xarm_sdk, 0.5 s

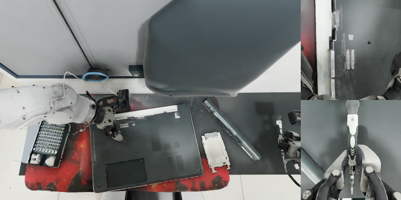R 294 -437 52, 53 -1 -85, -2 -100 0, 12. L 345 101 33, -8 -69 -72, -96 -14 24, 120. Camera 187 9 760, 33 1 -94, 0 -100 -1
right.set_servo_cartesian([293.8, -437.4, 52.2, -179.8, -32.2, -1.5])
right.set_gripper_position(82)
left.set_servo_cartesian([345.0, 101.1, 33.4, 161.4, -40.4, -69.6])
left.set_gripper_position(846)

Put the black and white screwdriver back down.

right.set_servo_cartesian([298.5, -458.8, 32.8, -180.7, -30.0, -5.4])
right.set_gripper_position(0)
left.set_servo_cartesian([345.0, 101.1, 33.4, 161.6, -40.4, -69.7])
left.set_gripper_position(850)
